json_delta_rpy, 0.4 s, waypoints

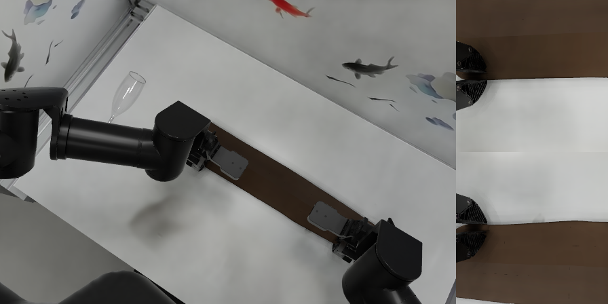R 338 -222 22, 0 -1 -100, 100 0 0, 9. L 336 196 22, -1 -1 -100, -100 2 1, 9. Camera 171 10 963, 23 14 -96, 53 -85 0

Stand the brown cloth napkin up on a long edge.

{"right": {"position": {"x": -0.6, "y": 3.5, "z": 88.2}, "grip": 0.03}, "left": {"position": {"x": -0.8, "y": -2.5, "z": 86.9}, "grip": 0.04}}
